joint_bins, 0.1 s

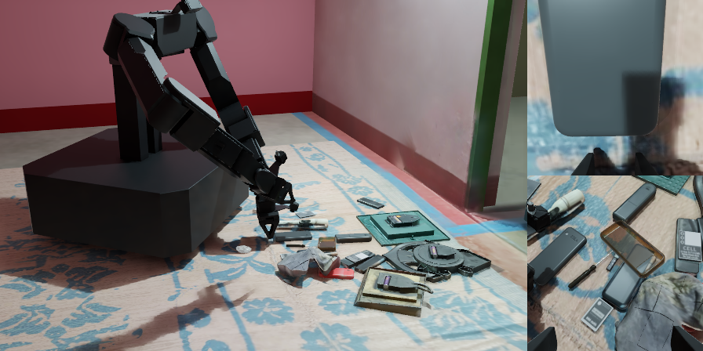R joints -64 42 112 -77 -61 17 -4, 454 -150 235, 31 70 -64, 91 -41 0, 63. L joints 28 3 -64 47 88 62 -19, 354 16 22, 9 4 -100, 46 -89 0, 22. Camera 952 -1662 883, -33 88 -34, 94 35 0

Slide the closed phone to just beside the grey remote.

128 128 128 128 128 128 128 164 129 128 128 126 128 126 128 56
